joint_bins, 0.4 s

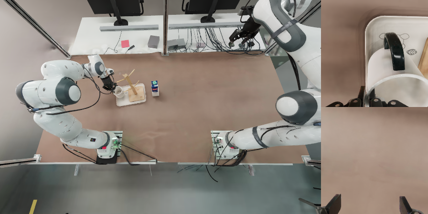R joints 14 1 -9 -87 3 93 -4, 580 -457 493, 5 5 -100, 17 -98 -4, 85. L joints -8 17 9 -123 -10 115 -5, 443 507 104, -41 -10 -90, 22 -97 1, 7. Camera -41 32 1055, 32 2 -95, 0 -100 -2

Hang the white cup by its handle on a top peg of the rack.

128 128 128 128 128 128 128 254 131 126 128 129 130 125 130 0
